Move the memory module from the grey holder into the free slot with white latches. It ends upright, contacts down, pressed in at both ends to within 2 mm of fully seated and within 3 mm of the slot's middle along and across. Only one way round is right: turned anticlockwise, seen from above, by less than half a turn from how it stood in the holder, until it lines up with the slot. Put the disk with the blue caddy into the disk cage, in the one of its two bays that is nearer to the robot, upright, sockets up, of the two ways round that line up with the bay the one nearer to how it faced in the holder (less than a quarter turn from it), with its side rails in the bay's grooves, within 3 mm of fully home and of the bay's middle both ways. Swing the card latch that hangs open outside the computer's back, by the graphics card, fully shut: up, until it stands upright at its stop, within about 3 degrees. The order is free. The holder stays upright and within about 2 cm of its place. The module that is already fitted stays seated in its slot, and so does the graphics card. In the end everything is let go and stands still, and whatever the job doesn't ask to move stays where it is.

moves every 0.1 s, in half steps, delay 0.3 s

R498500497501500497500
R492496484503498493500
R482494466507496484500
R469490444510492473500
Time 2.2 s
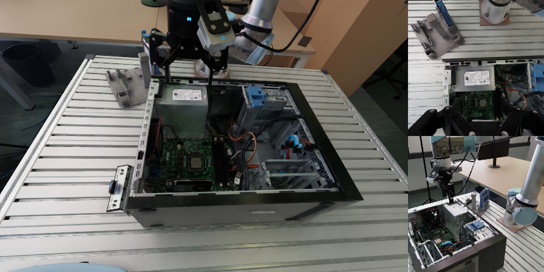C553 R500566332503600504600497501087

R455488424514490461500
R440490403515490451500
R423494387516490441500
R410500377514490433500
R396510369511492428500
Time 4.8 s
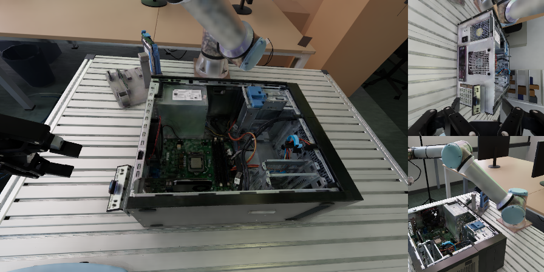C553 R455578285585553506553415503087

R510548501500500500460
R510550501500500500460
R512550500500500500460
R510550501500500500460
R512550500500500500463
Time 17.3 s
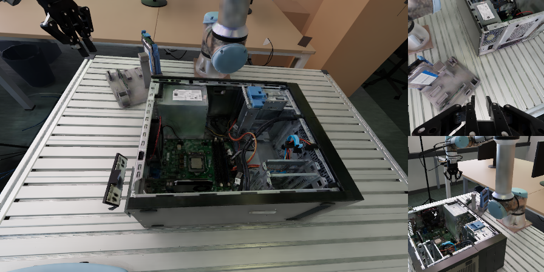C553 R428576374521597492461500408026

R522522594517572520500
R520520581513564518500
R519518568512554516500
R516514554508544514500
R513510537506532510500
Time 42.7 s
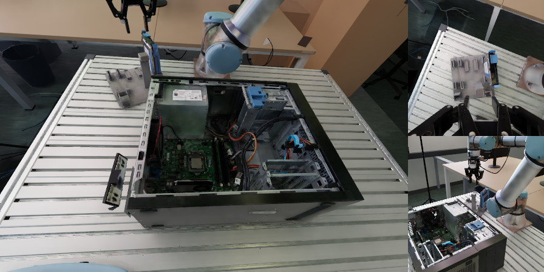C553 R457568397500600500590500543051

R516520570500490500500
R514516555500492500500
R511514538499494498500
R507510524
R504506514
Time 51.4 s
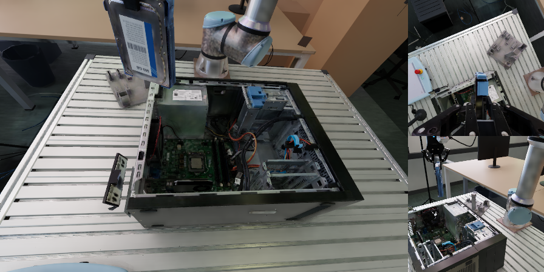C553 R485528323500600500531500595027

R701524389500468500490
R718528397500468500490
R740530406500466500490
R693524429500474500490
R694526442498474501490
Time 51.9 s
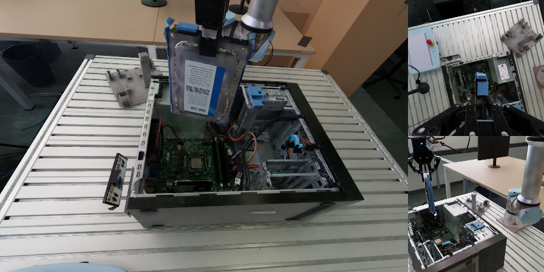C553 R510531306500600500516500599027

R683526456498476501490
R677526464498478501490
R657522474500480500490
R621518484500486500490
R580512489500490500490
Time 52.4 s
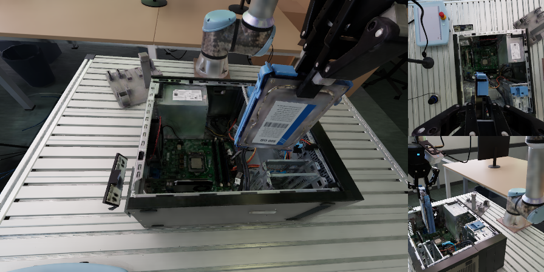C553 R540535295500600500502500600027

R548508495
R524504497
R512502497
R506502499
hold
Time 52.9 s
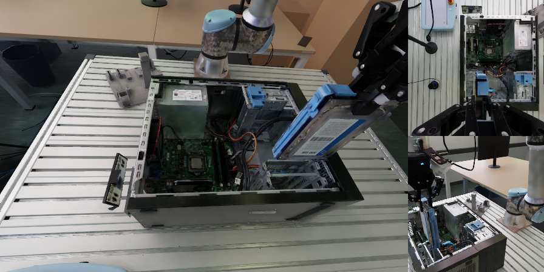C553 R557537292500600500494500600027

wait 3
R500508500
R500516500
R500524500
R500530500
R500528500
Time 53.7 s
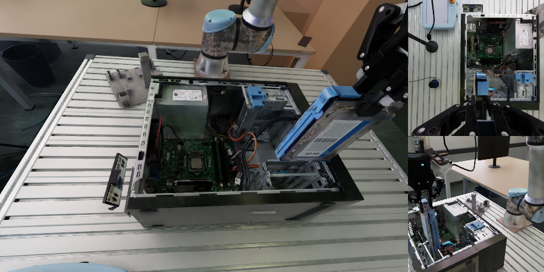C553 R558538292500600500494500600027

R500530500
R501530502
R501532502
R501532502
R501530502
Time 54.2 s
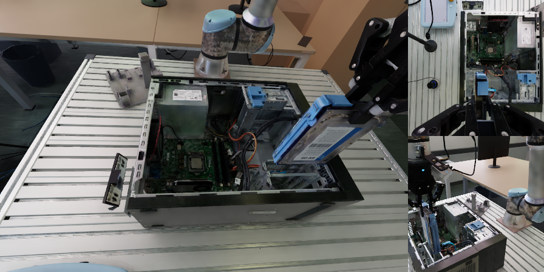C553 R558542292500600500494500600027

R501524502
R500518500
R500514500
R500512500
R500510500
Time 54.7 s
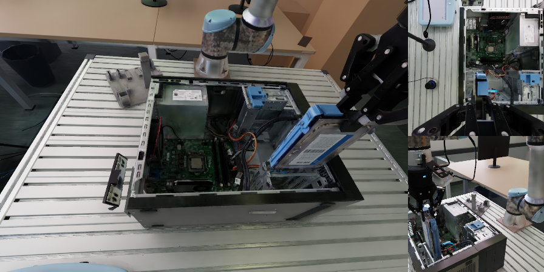C553 R558546292500600500494500600027

R499510503
R499510503
R499510503
R498510501
R500508500
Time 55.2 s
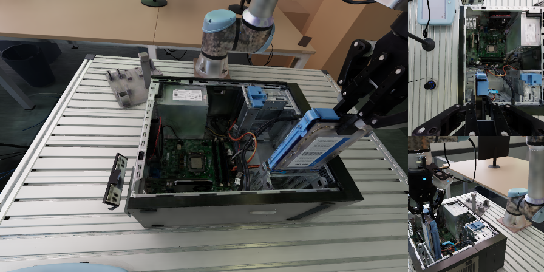C553 R558548292500600500494500600027

R500508500
R500508500
R498510501
R499510503
R499510503
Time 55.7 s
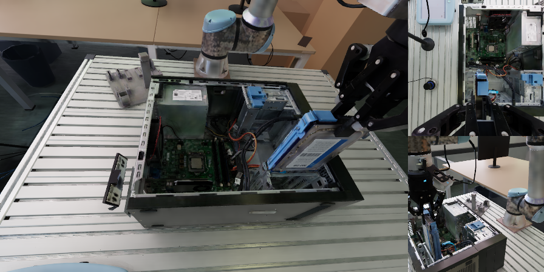C553 R558549292500600500494500600027

R499510503
R500510500
R500510500
R500510500
R500510500
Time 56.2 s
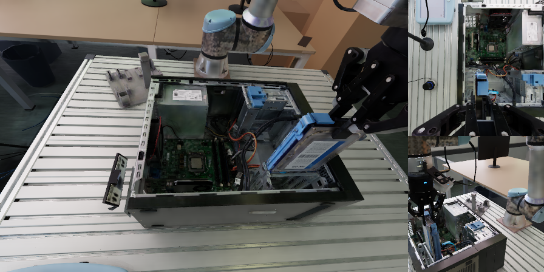C553 R558550292500600500494500600027

R498510501
R499510503
R499508503
R499508503
R500508500
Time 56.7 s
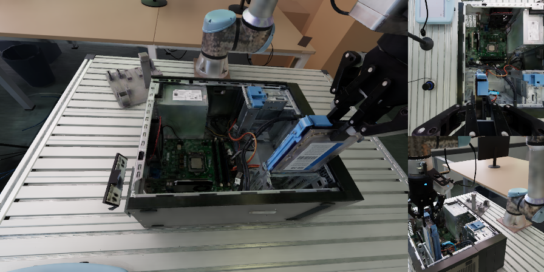C553 R558551292500600500494500600027

R500508500
R500506500
R500506500
R498508501
R499508503
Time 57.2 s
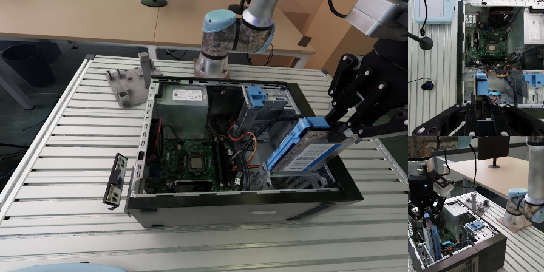C553 R558552292500600500494500600027

R499506503
R498504501
R500502500
hold
hold
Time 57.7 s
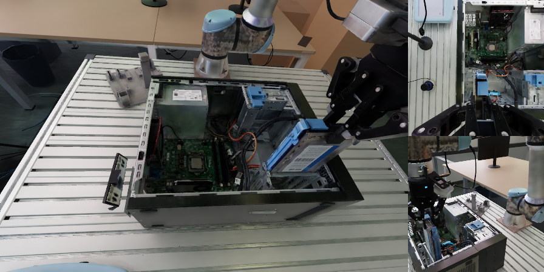C553 R558553292500600500494500600027

R500512500
R500524500
R498536501
R499544503
R499548503
R498550501
R500538500
R500538500
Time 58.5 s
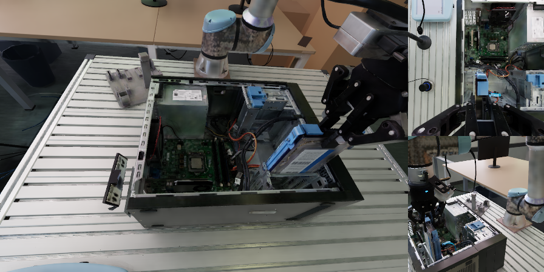C553 R558557292500600500494500600027

R500540500
R498542501
R498546501
R498548501
R498546501
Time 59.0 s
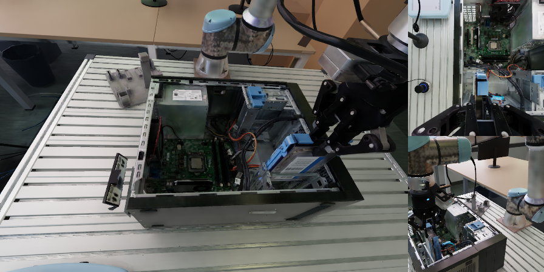C553 R558564292500600500494500600027

R498538501
R498536501
R498534501
R500532500
R500530500
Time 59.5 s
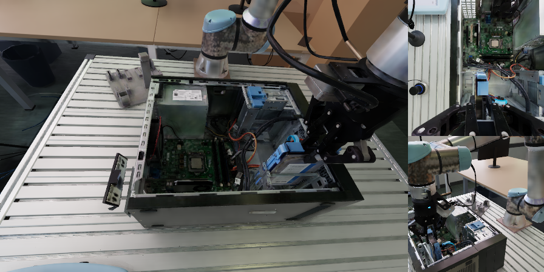C553 R558570292500600500494500600027

R500528500
R500526500
R498522501
R498520501
R498518501
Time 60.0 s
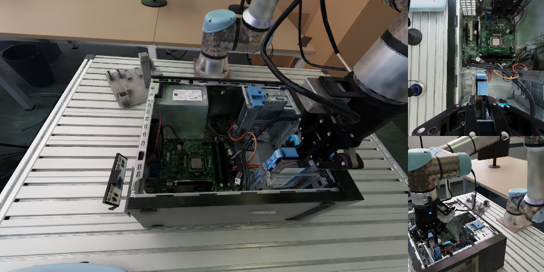C553 R558575292500600500494500600027

R498518501
R498516501
R500514500
R500512500
R500512500
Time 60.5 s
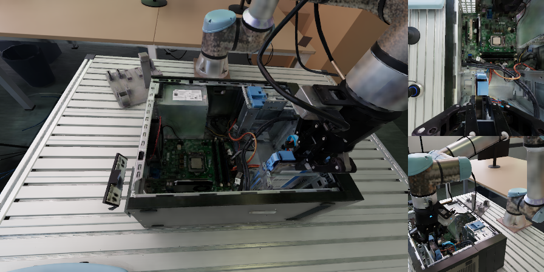C553 R558578292500600500494500600027

R498510501
R498510501
R498510501
R498508501
R498508501
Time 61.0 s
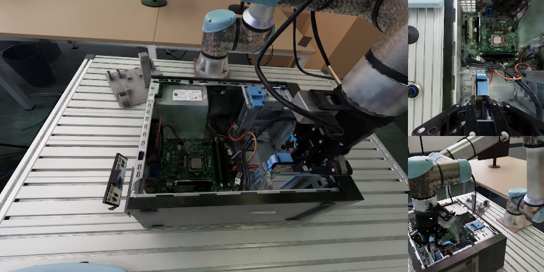C553 R558579292500600500494500600027

R500508500
R500508500
R500508500
R498508501
R498508501
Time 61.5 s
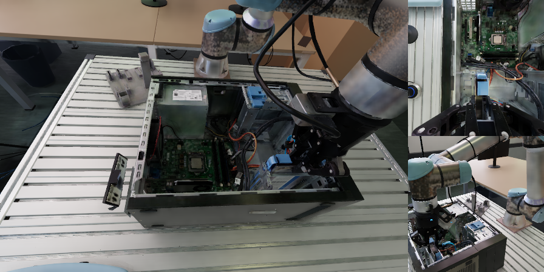C553 R558581292500600500494500600027

R498506501
R498506501
hold
hold
hold
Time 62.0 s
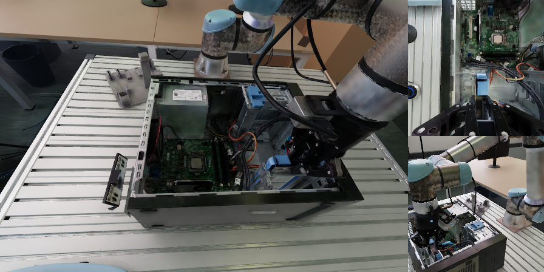C553 R558582292500600500494500600027

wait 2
R500500500500500500514
R500500500500500500508
R500498500500500500508
R500498500500500500508
R500498500500500500505
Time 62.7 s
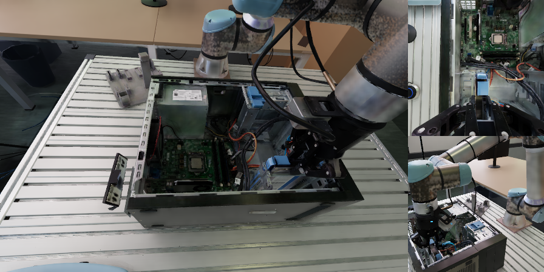C553 R558582292500600500494500600027

hold
hold
hold
hold
hold
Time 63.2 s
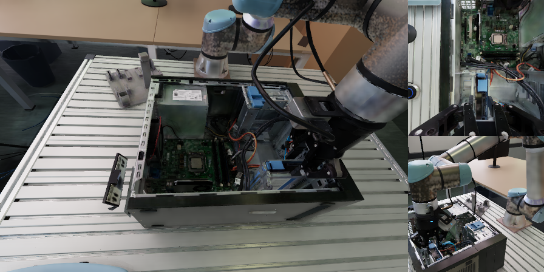C553 R558582292500600500494500600035

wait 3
R500492500
R500484500
R500464500
R500448500
R500426500
R500412500
R500412500
R501418502
R501440502
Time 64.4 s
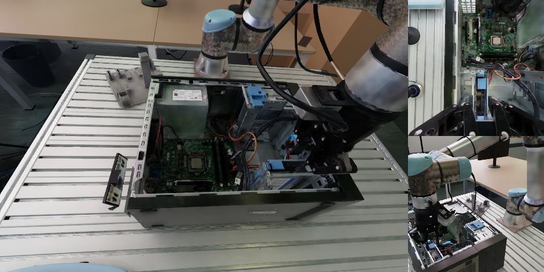C553 R558575292500600500494500600035

R501462502
R500478500
R500490500
R500496500
hold
